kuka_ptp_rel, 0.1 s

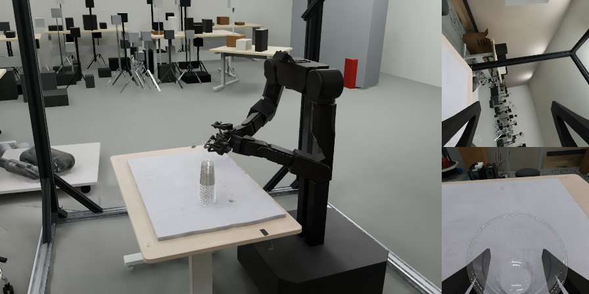R joints 12 40 33 -114 -38 -40 4, 351 -258 93, 94 2 -34, 0 -100 -7, 60. L joints 1 -3 -22 109 92 8 -17, 413 -6 248, 75 -63 18, -20 5 98, 84. Camera 984 1690 847, -32 -88 -34, -94 34 0

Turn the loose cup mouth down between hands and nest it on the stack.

R: PTP_REL {A1 -0.23, A2 -1.27, A3 -1.17, A4 -0.65, A5 -2.85, A6 1.31, A7 -1.06}
R: GRIP(59.1)
L: GRIP(84.7)
